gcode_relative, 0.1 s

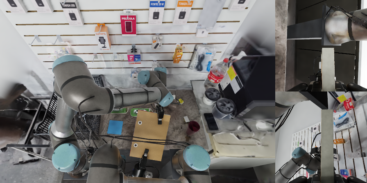R 75 -82 208, 74 -32 60, 64 3 -77, 18. L 213 -160 318, -78 1 -63, -63 -3 78, 17. Camera -128 -32 1162, 55 0 -83, 0 -100 0

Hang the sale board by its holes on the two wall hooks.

T1 G91 G1 X0.0 Y0.1 Z0.4 A0.0 B0.0 C0.0 S0.0
T2 G91 G1 X-0.2 Y0.3 Z1.4 A0.0 B0.0 C0.0 S0.1
